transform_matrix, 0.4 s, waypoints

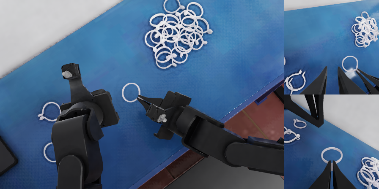R 494 18 77, 89 29 -36, 41 -86 32, 3. L 544 92 109, 39 -48 -79, -42 -85 31, 19. Base. Camera 328 143 885, 21 -15 -97, -59 -80 0
right matrix: 0.217 0.408 0.887 0.494 0.430 -0.855 0.289 0.018 0.876 0.319 -0.361 0.077; gripper: 0.003
left matrix: 0.821 -0.420 0.386 0.544 -0.210 -0.852 -0.479 0.092 0.530 0.313 -0.788 0.109; gripper: 0.019
base: 0.000 0.000 0.000

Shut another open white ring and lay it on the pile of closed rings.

right matrix: 0.347 0.550 0.760 0.516 0.369 -0.824 0.429 -0.039 0.862 0.132 -0.489 0.074; gripper: 0.000
left matrix: 0.735 -0.613 0.290 0.561 -0.466 -0.767 -0.440 0.123 0.492 0.189 -0.850 0.105; gripper: 0.020
